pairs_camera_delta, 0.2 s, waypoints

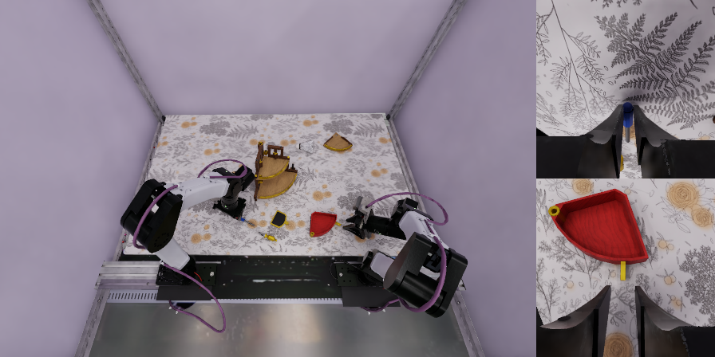R 287 163 837, -75 -8 66, 47 -76 44, 25. L -117 146 890, -14 48 87, 45 -75 49, 10. Camera 858, -2 -51 -86

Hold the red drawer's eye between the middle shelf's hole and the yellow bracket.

R: position x=+0 y=+0 z=+0 rotation rx=+0.0 ry=-0.1 rz=+0.1 grip=+1 | L: position x=+2 y=-31 z=-37 rotation rx=+7.4 ry=+3.7 rz=+6.2 grip=-10
